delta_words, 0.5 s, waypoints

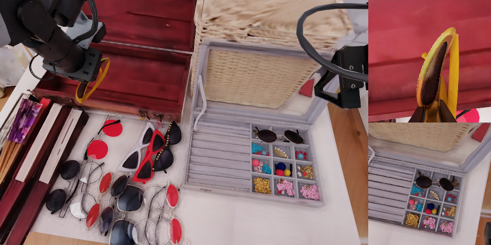R 255 244 209, -6 89 46, 99 0 12, 98. L -194 423 368, 8 93 37, 96 2 -26, 10. Camera 552, 5 86 50, 100 -6 0

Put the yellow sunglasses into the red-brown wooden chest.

R right 0 L left 47 down 28 away 87 tipnear 3 cw 4 close 10
